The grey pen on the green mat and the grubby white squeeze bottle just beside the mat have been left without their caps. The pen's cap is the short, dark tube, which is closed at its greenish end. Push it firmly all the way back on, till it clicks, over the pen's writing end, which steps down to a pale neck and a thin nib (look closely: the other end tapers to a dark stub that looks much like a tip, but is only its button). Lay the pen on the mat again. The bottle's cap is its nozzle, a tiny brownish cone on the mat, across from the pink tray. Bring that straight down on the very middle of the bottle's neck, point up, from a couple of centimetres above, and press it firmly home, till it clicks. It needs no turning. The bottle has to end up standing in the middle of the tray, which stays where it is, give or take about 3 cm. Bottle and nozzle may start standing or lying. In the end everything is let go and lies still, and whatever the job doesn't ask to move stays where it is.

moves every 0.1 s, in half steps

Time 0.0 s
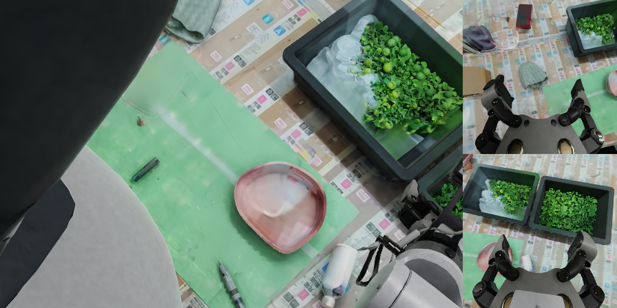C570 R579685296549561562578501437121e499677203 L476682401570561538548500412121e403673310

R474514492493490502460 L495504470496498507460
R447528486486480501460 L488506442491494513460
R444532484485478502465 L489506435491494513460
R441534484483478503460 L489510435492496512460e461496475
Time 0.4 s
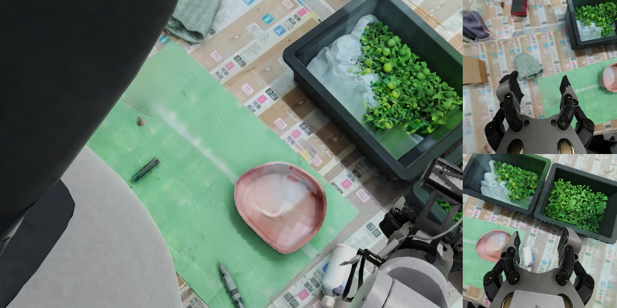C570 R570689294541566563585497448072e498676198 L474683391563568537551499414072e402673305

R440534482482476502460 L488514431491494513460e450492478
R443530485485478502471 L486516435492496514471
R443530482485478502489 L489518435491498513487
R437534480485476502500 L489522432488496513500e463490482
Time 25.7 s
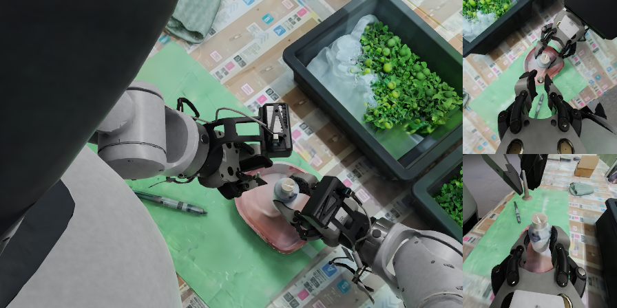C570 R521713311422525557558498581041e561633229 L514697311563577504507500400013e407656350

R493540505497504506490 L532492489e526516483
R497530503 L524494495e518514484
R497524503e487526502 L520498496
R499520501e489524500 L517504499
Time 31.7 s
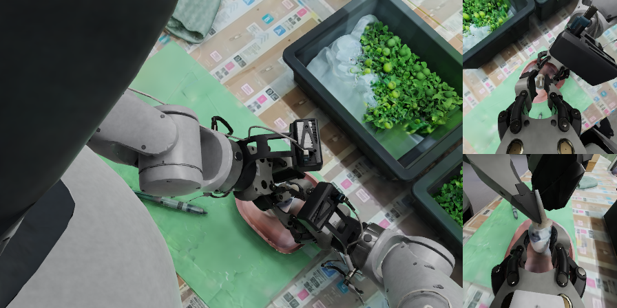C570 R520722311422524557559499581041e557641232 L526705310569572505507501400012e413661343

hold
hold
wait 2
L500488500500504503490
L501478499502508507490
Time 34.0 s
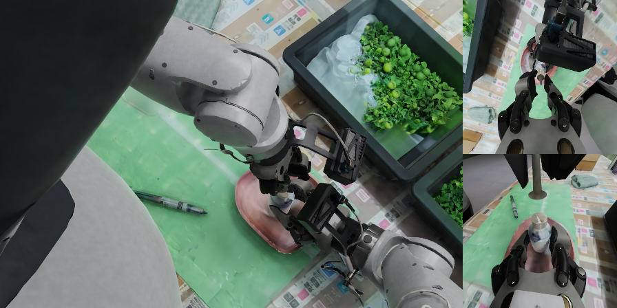C570 R520722311422525557559500581041e556642232 L524700310533594489469500405012e435646354

L503508500
L501510499e508476515
L501512499e509472519
L500512508
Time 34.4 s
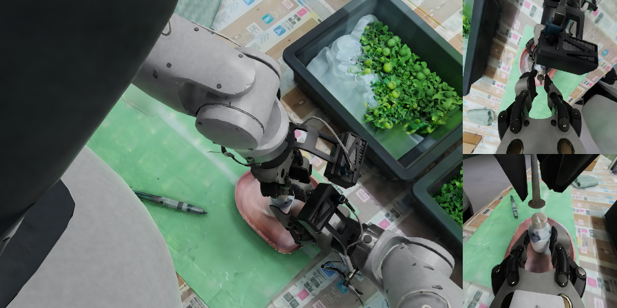C570 R520722311422525557559500581041e556642232 L524702309533594489468500405012e436644356

L500512506
L500512503
L500500500
L500500500
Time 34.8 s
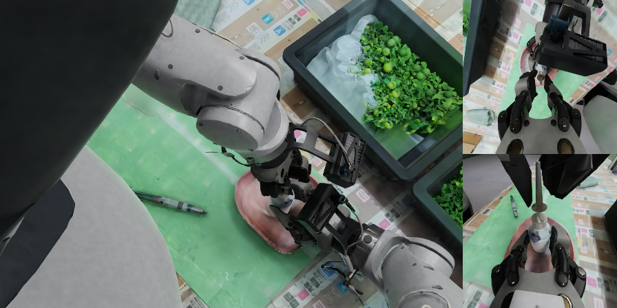C570 R521722311422524557559500581041e556642232 L524703310533594489469500405012e436644356

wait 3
L501502501
L501504501
L500504500
Le503492506
Le503492506
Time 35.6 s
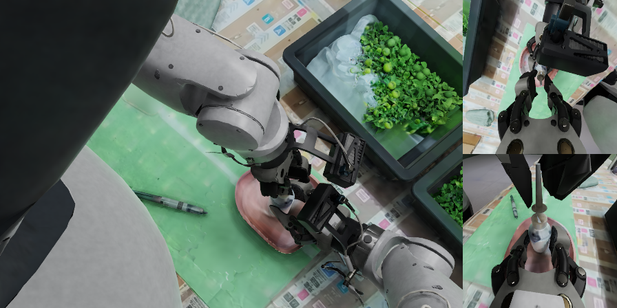C570 R521722311422525557559499581041e556642232 L524703310533594489469500405012e436643356

hold
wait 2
L500504500
L499506501
L499510501
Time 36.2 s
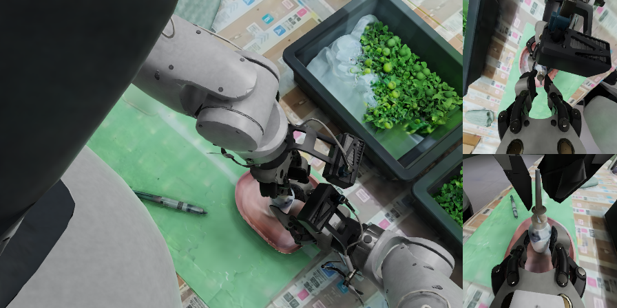C570 R521722311422525557559499581041e556642232 L524704310533594489469500405012e436643356

L499510501
L499510501e506486508
L499510501e507484510
L496508502
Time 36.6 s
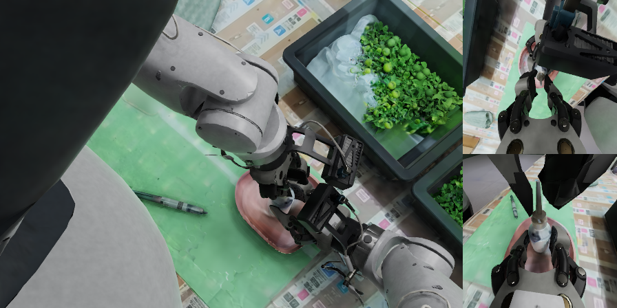C570 R521722311422525557559499581041e556642232 L524706310533594489469500405012e437641357

L494510500
L493512502
L490514502
L490516502
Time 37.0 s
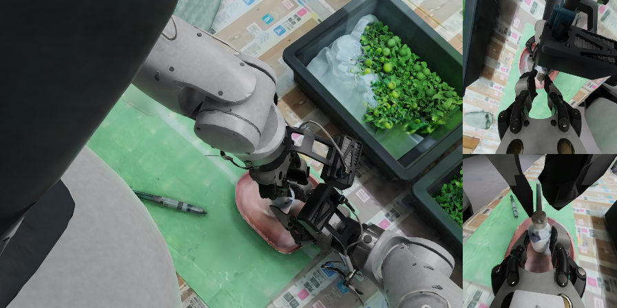C570 R521722311422525557559499581041e556642232 L524706310534593489469500405012e436641358

L489518503e499494504
L487520502e500492506
L487516502
L486518503
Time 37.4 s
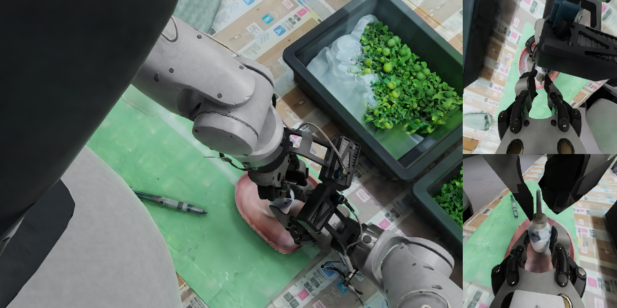C570 R520722311422525557559499581041e556642232 L524707310535593489469500405012e436640358

L486520503
L483522503
L500500500500500500490
hold
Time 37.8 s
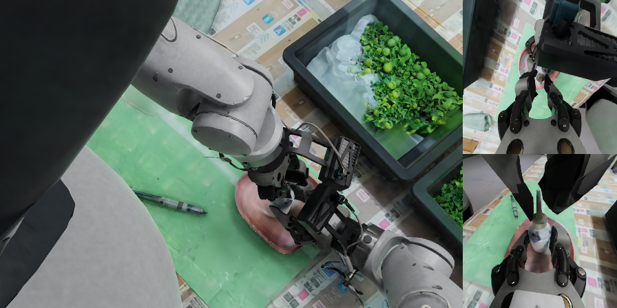C570 R520722311422525557559499581041e556642232 L524707309535593489469500405012e436640358

L497500500
L496500502
hold
L497496500
L497494500
L497494500
L497496500
L497496500
hold
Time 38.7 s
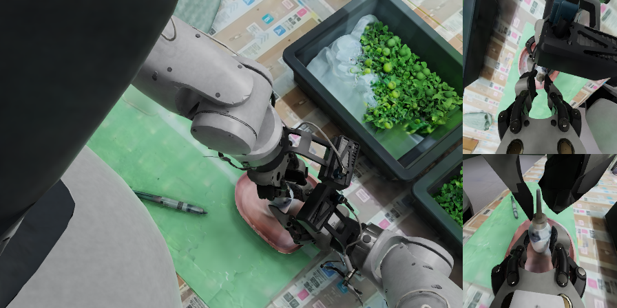C570 R520722311422524557559500581041e556642232 L524707310535593489469500405012e436640358

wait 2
R503502500
R504502498
R504504498 L501500499500500500514
R504504498
R504502498
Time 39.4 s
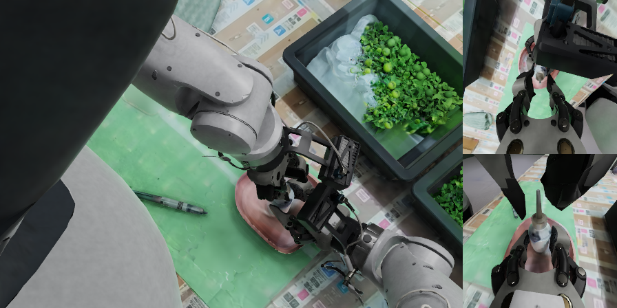C570 R520722311422525557559499581041e556642232 L524706309535593489469500405024e436640359

L500502500500500500493
L499502501500500500491
L499502501500500500493
hold
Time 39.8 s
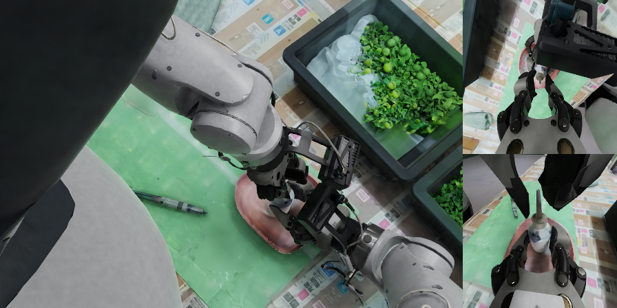C570 R520722311422525557559499581041e556642232 L524706309535593489469500405016e436640359

hold
hold
hold
L500500500500500500515
L497498500500500500515
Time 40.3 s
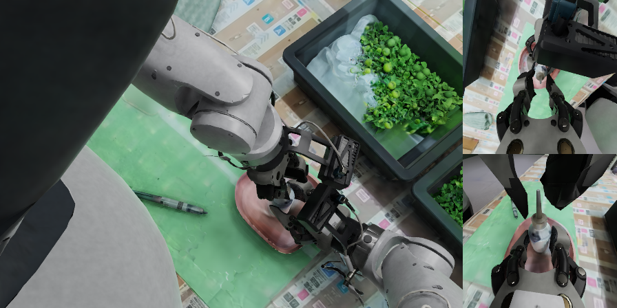C570 R520722311422525557559500581041e556642232 L523706310535593489469500405024e436640359

R500500500500500500514 L492484503500500500518
L485472505500500500510
R500500500500500500525 L479456508500500500511
R500500500500500500515 L475446509500500500506
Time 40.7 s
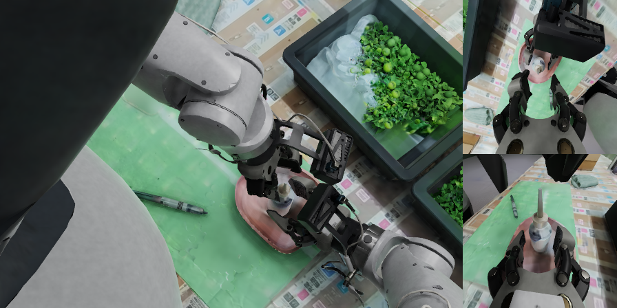C570 R521722311422525557559500581062e557641232 L519700310534593488468500405041e433638361

R510494493500500500521 L468442514501500499506
R522488485500500500515 L460442517
R519490488500500500509 L471462511
R526486483 L469464512e474462525
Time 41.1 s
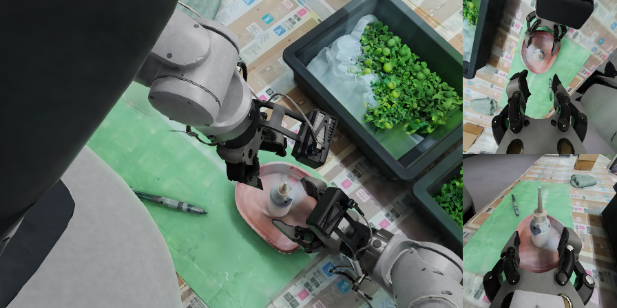C570 R524720309422525557559500581080e558640230 L513691312535593488468500405045e427633365

R533478476 L455458516e464454530
R540478474 L456456521
R525486485 L474476511
R519484488 L493490505
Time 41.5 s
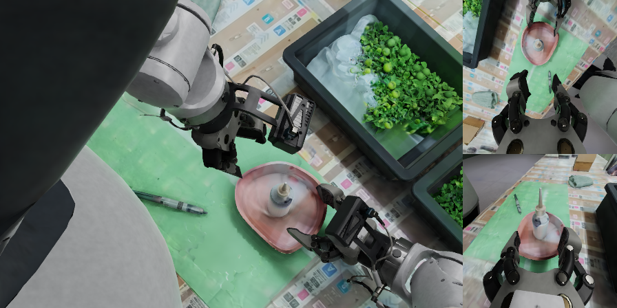C570 R529717305422525557559500581080e560637227 L506685315535593489468501405045e422627369

R519478485 L499496501e502480507
R524476486 Le503476508
R519480488
R514484491
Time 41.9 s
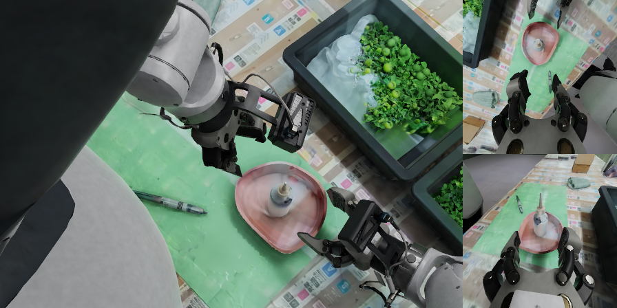C570 R533713302422525557559500581080e562634224 L506685315535593489468501405045e422625370

R511488491
R510490493
R510490495 Le505478507
R510490495 Le505478507
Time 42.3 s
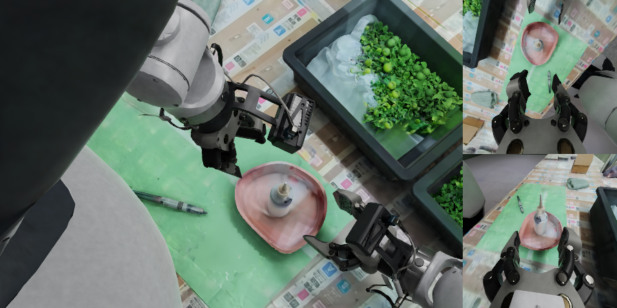C570 R535711301422525557559500581080e563632223 L506685315535593489468500405045e422624370

R508490494
R507492495
R503496497
hold
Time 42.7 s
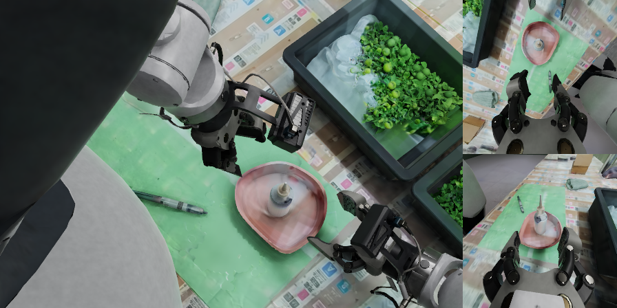C570 R536710300422525557559500581080e563631222 L506685315535593489468501405045e423623371

hold
hold
hold
hold
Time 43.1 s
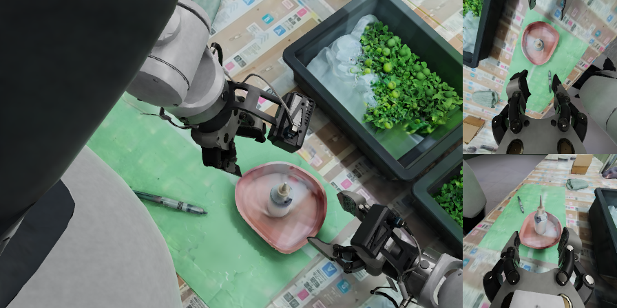C570 R536710300422525557559500581080e563631222 L506685315535593489468501405045e423622371

hold
hold
hold
hold
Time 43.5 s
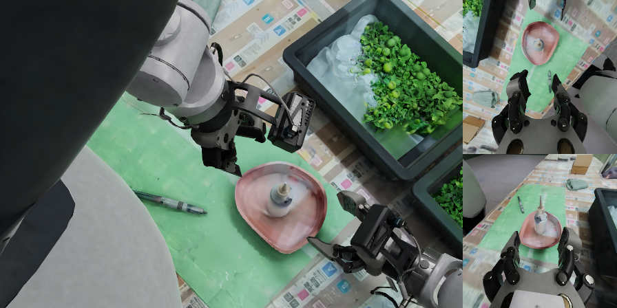C570 R536710300422525557559500581080e563631222 L506685315535593489468501405045e423622371

hold
hold
hold
hold
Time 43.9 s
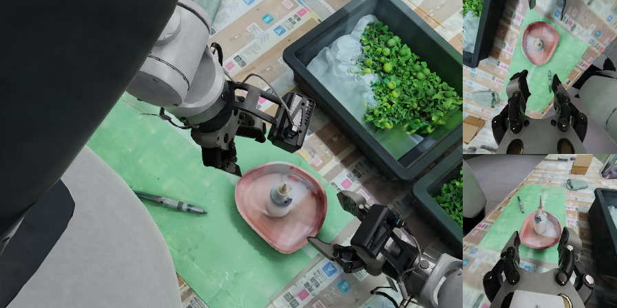C570 R536710300422525557559500581080e563631222 L506685315535593489468501405045e423622371

hold
hold
hold
hold
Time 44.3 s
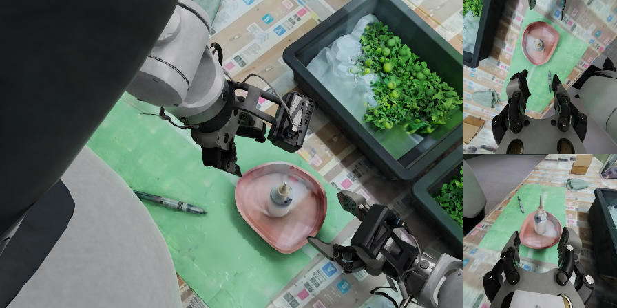C570 R536710300422525557559500581080e563631222 L506685315535593489468501405045e423622371

done
